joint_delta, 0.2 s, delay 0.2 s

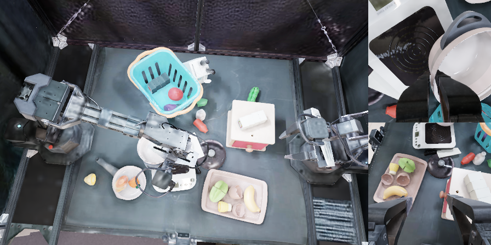R joints 10 -59 47 0 61 2, -37 -263 242, -11 64 -76, 99 16 0, 48. L joints -8 20 -3 0 84 96, -51 68 105, 5 20 -98, 26 94 20, 5. Camera -234 21 923, 34 1 -94, 7 -100 2

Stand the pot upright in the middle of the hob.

R500500500500500500501 L492550407499530488495
